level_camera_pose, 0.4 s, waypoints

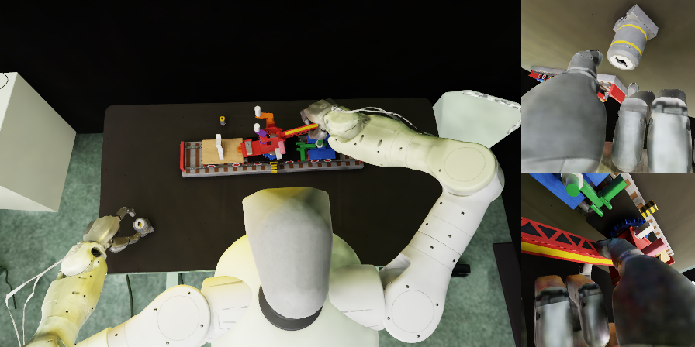R 133 1117 523, -17 98 2, 14 4 -99, 13, tips -28 -86 195, -26 -105 196, -15 -76 99, 4 -80 92, 22 -87 79. L -410 1213 240, 42 89 20, -35 -4 93, 56, tips -41 73 198, -39 139 197, -12 79 97, 5 80 91, 24 86 80. Camera 1301, -1 95 32, 100 1 0
R533779381483598502514504401013t500500500i500500500m500500500r500500500l500500500 L397803310542589520465496593056t500500500i500500500m500500500r500500500l500500500

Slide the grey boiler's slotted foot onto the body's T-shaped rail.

R533779381483598502513504401004 L397804310542588521460497592058
